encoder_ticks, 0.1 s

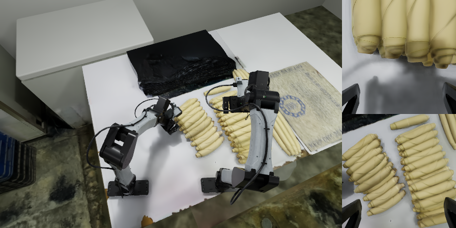R joints -12 77 98 -83 -7 -12, 280 -267 311, 47 2 -88, 4 -100 0, 98. L joints -28 100 61 -26 13 22, 327 9 63, 25 -40 -88, -81 -59 4, 98. Camera -129 26 985, 49 -2 -87, -4 -100 0
1914,2927,3160,1102,1972,1911,98,1726,3182,2739,1752,2201,2297,98

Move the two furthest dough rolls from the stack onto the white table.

1914,2927,3160,1102,1972,1911,98,1729,3175,2707,1826,2199,2296,98
